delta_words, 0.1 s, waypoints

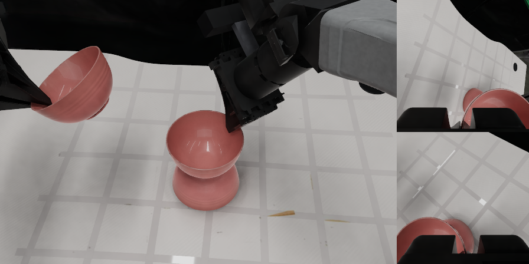R 43 436 377, -44 82 36, 79 17 58, 3. L -222 350 354, 49 72 49, 76 -63 17, 3. Camera 544, -2 76 65, 100 3 0

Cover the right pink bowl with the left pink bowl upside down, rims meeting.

R right 0 tipaway 0 close 3 L up 2 near 1 tipaway 0 close 3
